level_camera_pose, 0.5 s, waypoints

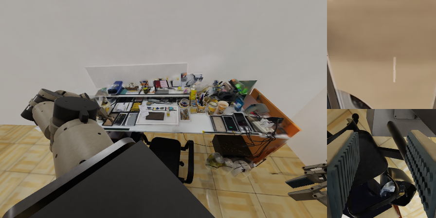R 350 392 72, -34 94 1, -60 -21 -77, 30. L -555 696 650, 9 99 11, -99 8 10, 67. Base. Head 46 43. Camera 712, -4 66 75, 100 7 0
R587598268466594501440479423030 L361674413509599511401508510067 B500500500 E500500

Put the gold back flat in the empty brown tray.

L361674413509599511401508510076
